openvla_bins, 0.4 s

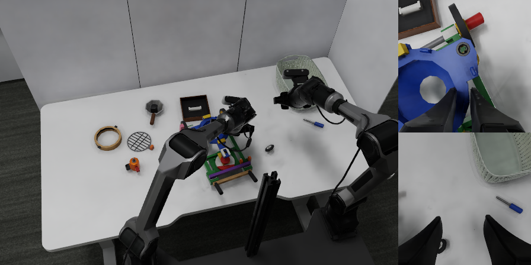R 303 -100 1357, -4 8 100, 100 -7 4, 46. L 98 -5 1402, -14 25 96, 98 16 10, 14. Camera 1231, 0 -58 -81

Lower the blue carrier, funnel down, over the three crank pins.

128 128 128 128 128 128 120 128 130 131 128 128 128 0
